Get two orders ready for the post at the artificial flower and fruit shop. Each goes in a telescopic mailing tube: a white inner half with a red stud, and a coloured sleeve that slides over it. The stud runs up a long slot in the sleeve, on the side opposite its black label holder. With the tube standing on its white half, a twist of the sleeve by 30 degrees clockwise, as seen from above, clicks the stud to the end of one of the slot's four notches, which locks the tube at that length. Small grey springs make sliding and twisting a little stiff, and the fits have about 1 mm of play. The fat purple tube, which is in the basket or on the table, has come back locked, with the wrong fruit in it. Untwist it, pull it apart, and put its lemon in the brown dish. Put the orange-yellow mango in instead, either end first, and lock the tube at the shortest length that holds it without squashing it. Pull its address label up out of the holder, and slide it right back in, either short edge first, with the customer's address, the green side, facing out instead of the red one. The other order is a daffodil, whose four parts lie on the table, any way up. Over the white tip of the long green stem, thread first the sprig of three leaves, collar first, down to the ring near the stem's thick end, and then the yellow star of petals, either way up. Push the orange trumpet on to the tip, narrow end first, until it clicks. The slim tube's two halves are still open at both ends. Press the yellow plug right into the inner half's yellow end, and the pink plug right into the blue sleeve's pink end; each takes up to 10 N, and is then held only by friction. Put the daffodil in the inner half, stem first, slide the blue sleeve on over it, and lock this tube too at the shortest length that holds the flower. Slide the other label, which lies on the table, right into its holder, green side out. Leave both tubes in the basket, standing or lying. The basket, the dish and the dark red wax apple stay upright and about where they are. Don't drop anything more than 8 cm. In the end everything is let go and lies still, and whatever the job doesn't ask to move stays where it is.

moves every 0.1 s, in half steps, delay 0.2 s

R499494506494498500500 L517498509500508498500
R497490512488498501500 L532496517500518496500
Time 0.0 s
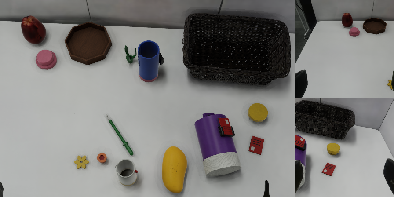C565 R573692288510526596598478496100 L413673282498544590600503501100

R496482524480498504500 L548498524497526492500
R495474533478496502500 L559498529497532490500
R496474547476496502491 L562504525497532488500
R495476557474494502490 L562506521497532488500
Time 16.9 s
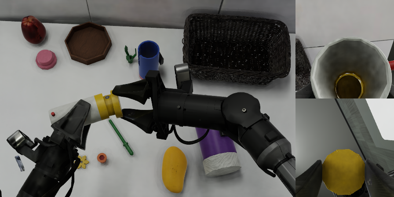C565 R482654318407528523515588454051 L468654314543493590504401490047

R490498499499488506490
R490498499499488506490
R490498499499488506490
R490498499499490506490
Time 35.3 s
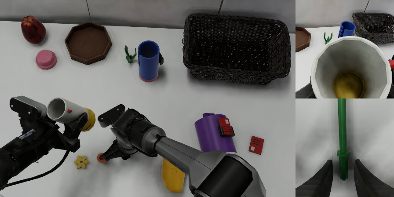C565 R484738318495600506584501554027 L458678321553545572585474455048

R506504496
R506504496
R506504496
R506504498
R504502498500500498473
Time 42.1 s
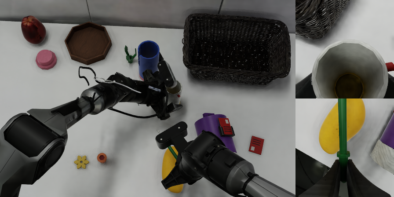C565 R519711297497600507584499554009 L516727353569568525534501406068

L481486494
L465468487
L449452484
L441440487
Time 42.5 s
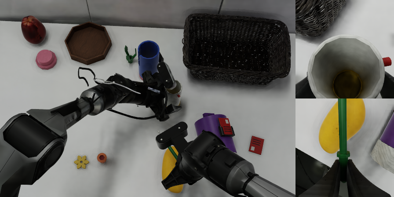C565 R519711297497600506584499554009 L514727351568569524533501406068

L435454493498496498500
L434472497496494500500
L427490510496488500490
L422500523496484498490
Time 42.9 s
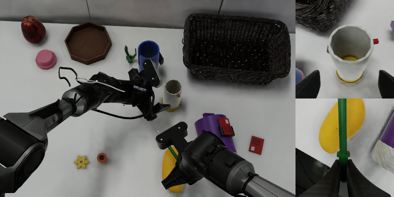C565 R519711297497600506584499554009 L504719351567569527537501407068

L442500521496488498495
L449498534498484496493
L446496551500482494493
L459496541500484494500
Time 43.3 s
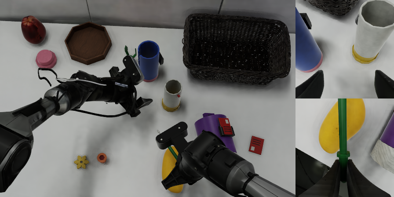C565 R519711297497600506584499554009 L493720355564570532545499411056

L460498553501484494495
L459498568503482492495
L462496573505480494500
L464496579507480493500
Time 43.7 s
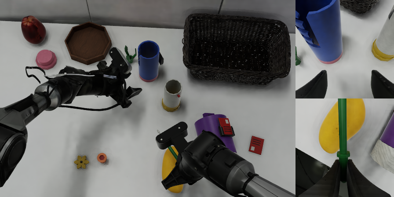C565 R519711297497600506584499554009 L487720362563568538553498415049

L465496581507482493500
L468496577507484493500
L478496554506488496500
L484496545506490496500
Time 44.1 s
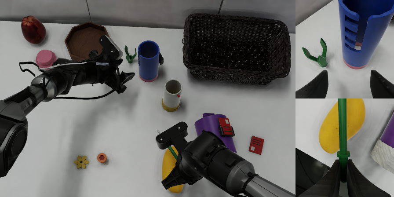C565 R519711297497600506584499554009 L481721374561565546562498421049

L487498541506492498500
L487498541506492498500
L487496537504494498500
L488496529504496498500
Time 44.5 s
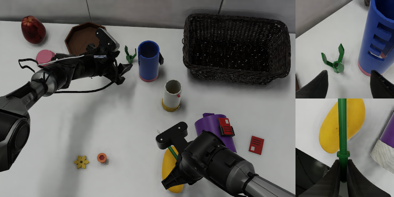C565 R519711297497600506584499554009 L480722380560563550565499424049

L492496525
L496500522502496498500
L496500524
L498500524
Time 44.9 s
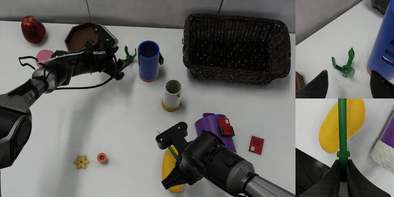C565 R519711297497600506584499554009 L479722383559562552566500425049

L496500524502496498500
L495500516
L495498510
L495496508
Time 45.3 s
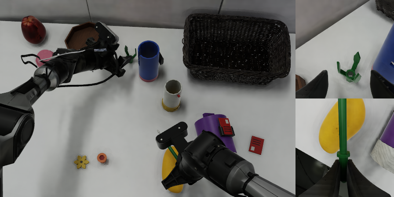C565 R519711297497600506584499554009 L480723386559561553567500426049

L495494508
L495494508
L495494508
L495494508
L497496506
hold
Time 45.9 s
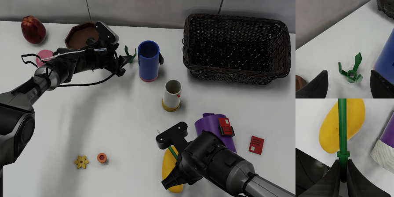C565 R519711297497600506584499554009 L480723386559561553567500426049

hold
hold
hold
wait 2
L510512505500504500500
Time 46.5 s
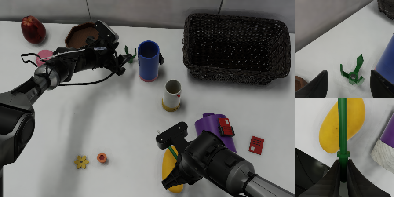C565 R519711297497600506584499554009 L480722387559560554568500426049

L519522510500506500500
L521524510498508500500
L521522506498506500500
L522516504498506500500
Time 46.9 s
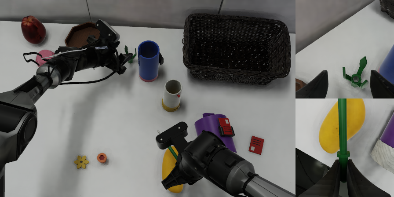C565 R519711297497600506584499554009 L480725389559561554567501426049

L522512504
L524512502
L522508496
L522508496
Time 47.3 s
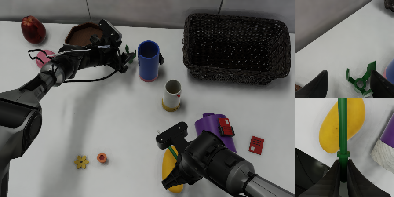C565 R519711297497600506584499554009 L482728392559561553567501425049

L524508498
L524508500
L520506496
L516502495
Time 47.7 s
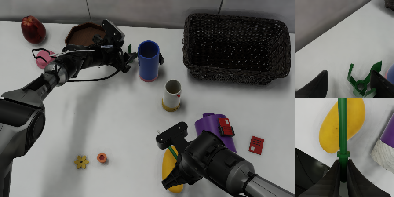C565 R519711297497600506584499554009 L483729393559561553566500425049

L513500493
L513500493
L513500493
L513500493
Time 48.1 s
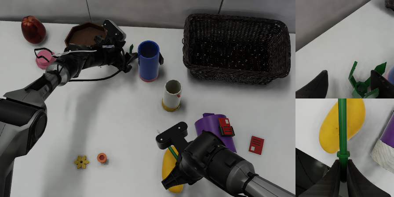C565 R519711297497600506584499554009 L484730393559561553566500425049

L511500493500504500475
L508500495500502500475
L504500496500502500487
hold
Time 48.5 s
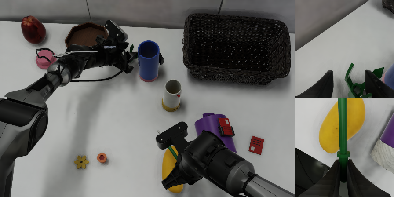C565 R519711297497600506584499554009 L485730392560561552565500424025

hold
hold
hold
hold
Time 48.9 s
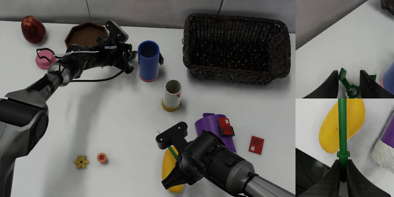C565 R519711297497600506584499554009 L485730392560561552565500424024

hold
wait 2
L498500500500500498525
L498500500500500498525
L498500500500500498512
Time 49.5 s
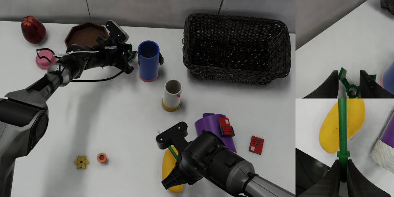C565 R519711297497600506584499554009 L486730392560561551565500424036

hold
L496500502
L496500502
L496500502
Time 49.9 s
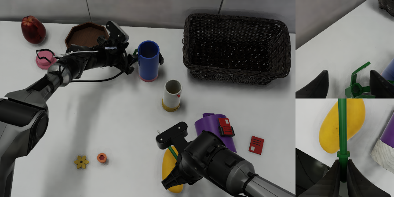C565 R519711297497600506584499554009 L486730391561561551564500423048

hold
L489490493
L481482486
L472472478
L468460477
L472462478
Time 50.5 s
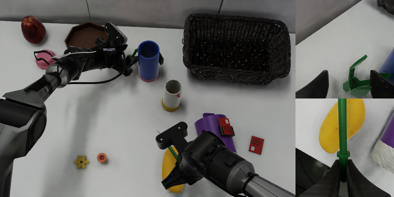C565 R519711297497600506584499554009 L484729389561561550564499423048

L478468482
L487480489
L496488494
L502492498
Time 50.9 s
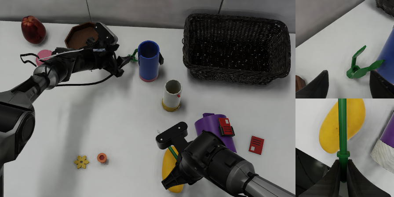C565 R519711297497600506584499554009 L478724386561561551565499424048

L502492500
L502492500
L502492500
L502494500
hold
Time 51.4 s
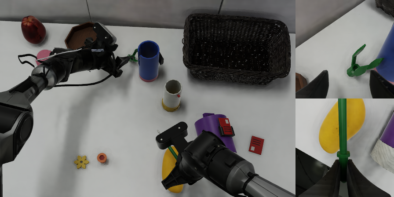C565 R519711297497600506584499554009 L478724386561561551565499424048

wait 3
L502498498502504504500
L504496498505510508500
L506494496507514509500
L506492496507516511500
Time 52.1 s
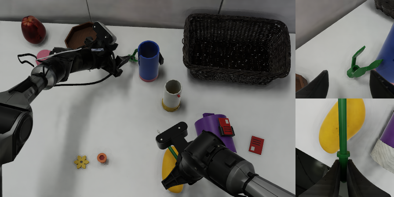C565 R519711297497600506584499554009 L478723386561561551564501423048

L506490498509514511494
L504488500509514509494
L504490500509514509493
L504490500509516511500
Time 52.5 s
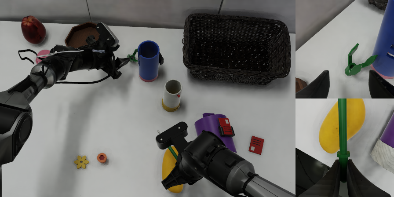C565 R519711297497600506584499554009 L479723384561563548557507418043

L502490500509516511495
L500488500509516511500
L498488498509514511494
L496488498511514511500
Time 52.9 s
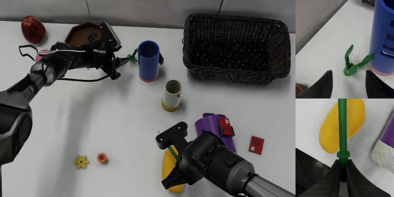C565 R519711297497600506584499554009 L480722384562565544549512414037

L494490500511514513495
L494490500511516513500
L492490499509516513495
L490488499509516515500
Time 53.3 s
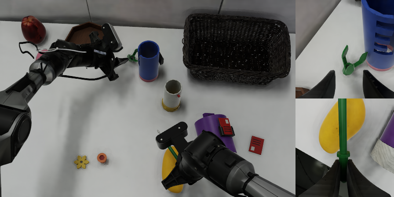C565 R519711297497600506584499554009 L480721382562566542541519410030

L488488499511516515500
L486488499511516515500
L486490501511514515500
L486490501509514515500
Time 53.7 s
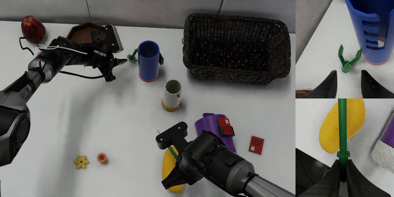C565 R519711297497600506584499554009 L479719381561569538530525408027

L488494505509512513500
L488496505509512513500
L495500508507510511500
L499506512507508509500
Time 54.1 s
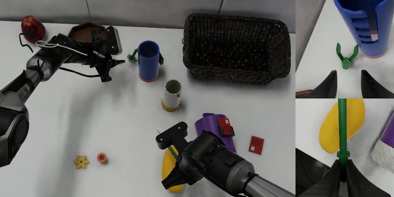C565 R519711297497600506584499554009 L478719380559572536521530407027

L501510516505506508500
L499514512
L499514508
L500512504
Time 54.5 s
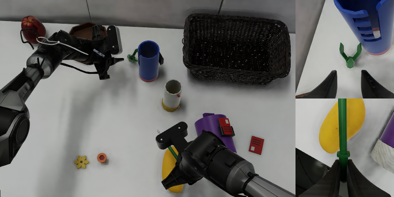C565 R519711297497600506584499554009 L478718382558573536515534407027

L500508504
L500508504
L500508504
L500506504
L500504504
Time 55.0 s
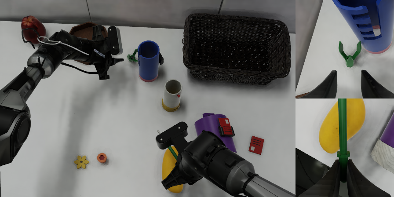C565 R519711297497600506584499554009 L477719382557574536515534407027

hold
hold
hold
hold
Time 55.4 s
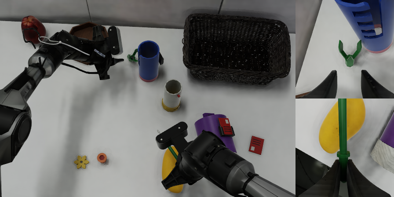C565 R519711297497600506584499554009 L477720382557574536515533407027

L508510505
L517520511
L523528512502500500500
L521528512
L517520513
L513512513
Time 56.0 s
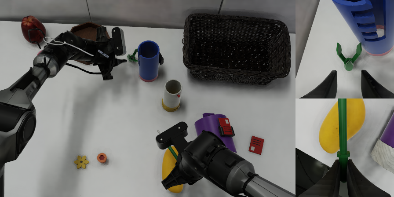C565 R519711297497600506584499554009 L480724383557574535514533407027

L511508513
L511508513
L509506511
L509506509
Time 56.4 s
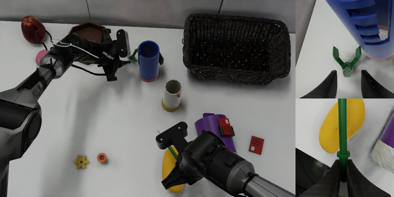C565 R519711297497600506584499554009 L482727384557574535514533407027

L509508509
L509506509
L505504508
L502500506
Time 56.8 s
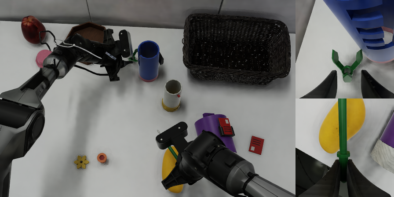C565 R519711297497600506584499554009 L484729385557574535514533407027

L500498506
L500496506
L500496506
L500498504
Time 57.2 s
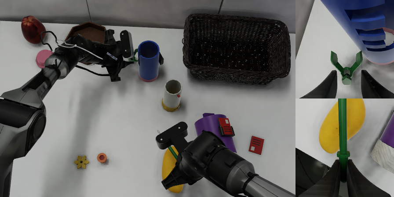C565 R519711297497600506584499554009 L484729385557574535514533407027

hold
hold
hold
hold
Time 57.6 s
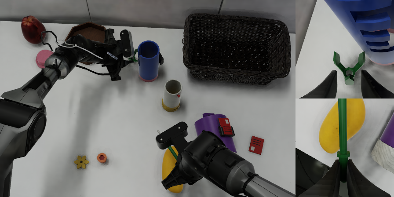C565 R519711297497600506584499554009 L484729386557574536515534407027

L500500500500502498480
L500500500500502498480
L500500500500502498492
hold
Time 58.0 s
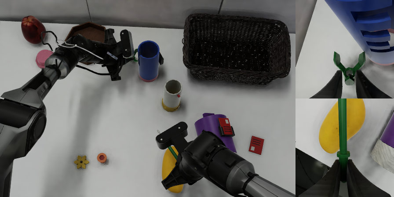C565 R519711297497600506584499554009 L484729386557574536515534407009

hold
hold
hold
hold
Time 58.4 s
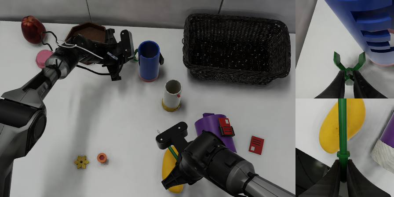C565 R519711297497600506584499554009 L485729386558573536515535407009

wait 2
R497506514509500507491 L488480503
R496514526515500511491 L476460506
R493518541524500518491 L466442503
R492520549530500522491 L460428501
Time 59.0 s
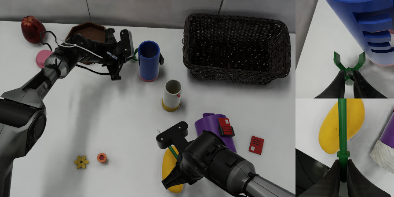C565 R519712298494599509585500553009 L484727386558573535514534407009

R494516549532500521491 L470424476494498499500
R496510547532500519491 L480428453488496497500
R497504532523498512491 L488452453486496497500
R498500526519498510491 L497462440484496495500
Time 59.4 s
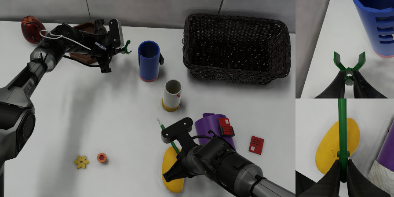C565 R518714305483596524586503552009 L478715385559573535516532407009

R500498522519498510491 L498466430482496496500
R500500524521498510491 L499460420477494494500
R499500518515496507491 L501468444484496495500
R499498518517496509491 L505468441483496493500
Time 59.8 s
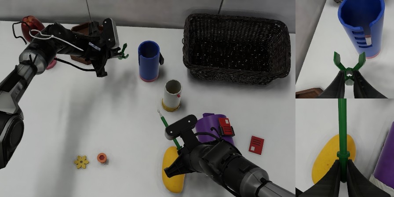C565 R518714309477591533586503552009 L477709375560574530519523405009

R499496518519498510491 L508466431481494494500
R500494520521498512491 L509462417477494492500
R499494514515498509491 L511470437483496493500
R499492514517498509491 L513468437481494492500
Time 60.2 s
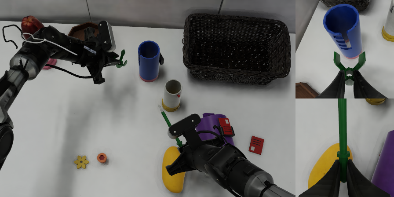C565 R517713312472587541585503553009 L477703366562574525523513404009

R499492516519498510491 L514466429479492490500
R499492518523498514491 L515460416475490488500
R499494514517498511491 L515470437481494492500
R499492512517498511491 L517466440481492492500
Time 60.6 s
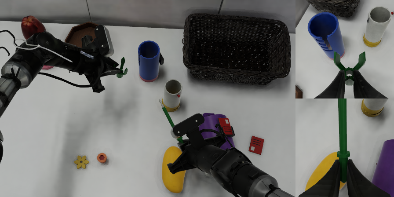C565 R517712315467581549585503553009 L478697356565573521528503404009

R499490512517498511491 L521460436477490490500
R499490512519496512491 L524454428473488488500
R499488510521496512491 L532444431471486484500
R499488508521496512491 L537440435470484482500
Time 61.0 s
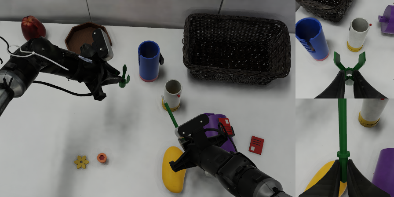C565 R518711317462574555584503553009 L480690347568572517533491406009

R499492506515498509491 L528458454479488488500
R498492504515498509491 L533456465479488488500
R500492504515498511491 L542448470477486486500
R502494502511498509491 L536456477481488488500
